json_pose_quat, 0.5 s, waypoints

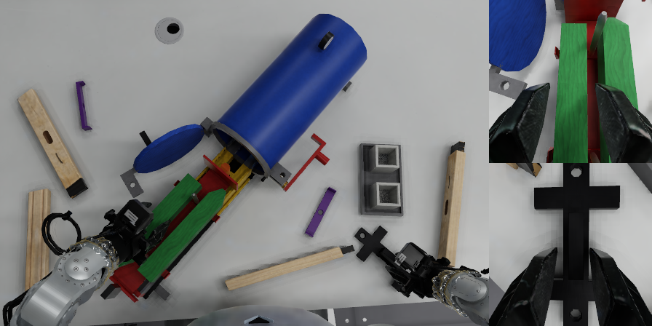R 121 -259 18, 33 36 -87, 72 -69 -1, 27. L 208 149 130, 51 -46 -72, -67 -74 0, 38. Camera 123 12 839, 23 -1 -97, -4 -100 0
{"right": {"position": [0.121, -0.259, 0.018], "rotation": [0.106, -0.891, -0.376, -0.232], "gripper": 0.027}, "left": {"position": [0.208, 0.149, 0.130], "rotation": [0.132, 0.866, -0.335, 0.347], "gripper": 0.038}}

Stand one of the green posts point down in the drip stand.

{"right": {"position": [0.119, -0.263, 0.041], "rotation": [0.107, -0.888, -0.378, -0.241]}, "left": {"position": [0.219, 0.139, 0.115], "rotation": [0.132, 0.866, -0.340, 0.343], "gripper": 0.039}}
